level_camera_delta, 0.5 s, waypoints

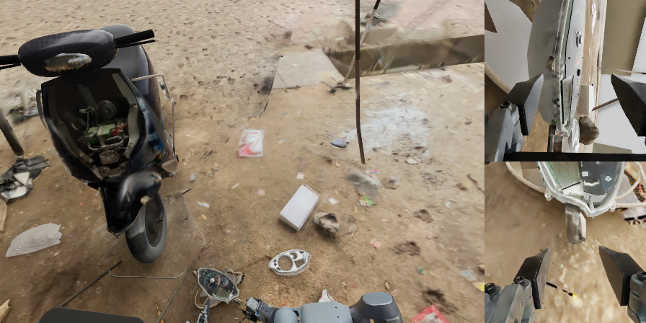R 14 1328 202, -54 78 31, 49 -1 87, 46. L -168 1327 210, 21 25 95, 6 -97 24, 61. Camera 1439, 0 76 65, 100 0 0

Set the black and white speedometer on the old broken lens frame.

R501500503501501500499 L499504496498500500501
